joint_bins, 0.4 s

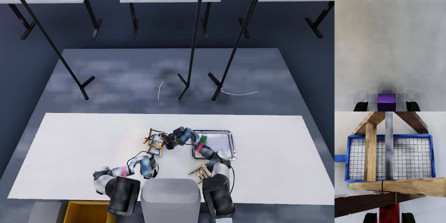R joints -61 -29 42 -84 -57 66 -115, 396 30 116, 12 49 -86, 97 -25 -1, 22. L joints -35 50 -58 -119 33 82 32, 184 163 19, 0 0 -100, -23 -97 0, 33. Camera -103 4 1400, 53 2 -85, 2 -100 -1

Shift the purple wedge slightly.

128 128 128 128 128 128 128 0 128 128 128 130 127 127 128 192
